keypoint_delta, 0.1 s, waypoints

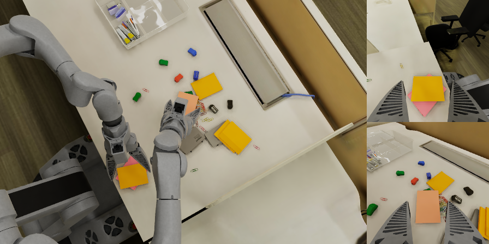R 6 1262 371, 17 78 61, 96 0 -27, 97. L -178 1257 134, 12 82 -56, -98 0 -21, 119. Camera 1330, 0 97 24, 100 0 0

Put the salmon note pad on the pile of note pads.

R507536515507497499485501507 L498500500499500498507499503
